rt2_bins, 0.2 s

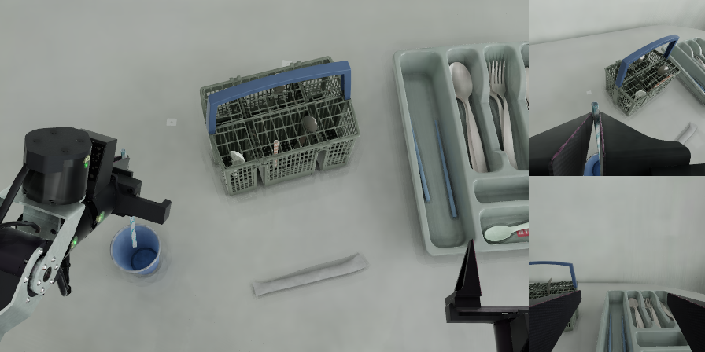R 236 -303 218, 100 -4 1, -4 -100 0, 89. L 343 168 277, 67 -24 -70, -34 -94 -1, 3. Camera 40 7 969, 38 -1 -93, -4 -100 0

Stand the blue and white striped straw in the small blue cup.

0 128 128 128 128 128 128 0 131 129 110 131 135 128 255
